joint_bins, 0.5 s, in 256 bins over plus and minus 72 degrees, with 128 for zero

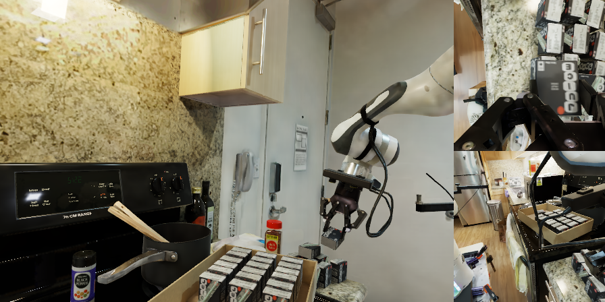R joints -36 7 -14 -117 25 119 40, 419 -377 90, 23 26 -94, 96 -23 18, 48. Camera 330 532 325, 46 -89 0, -89 -46 5

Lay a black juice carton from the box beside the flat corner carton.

128 128 128 129 127 127 129 105
